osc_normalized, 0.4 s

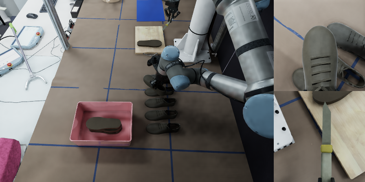R 159 -250 98, 12 23 -97, 89 -46 -1, 17. L 283 467 154, 8 -15 -99, -81 -58 2, 47. Camera 382 1123 1031, 2 -57 -82, -100 -3 -1

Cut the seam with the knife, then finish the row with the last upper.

[0.000, 0.000, 0.000, 0.000, 0.000, 0.000, 0.99, -0.150, 0.594, -0.201, 0.013, -0.038, 0.539, 0.84]
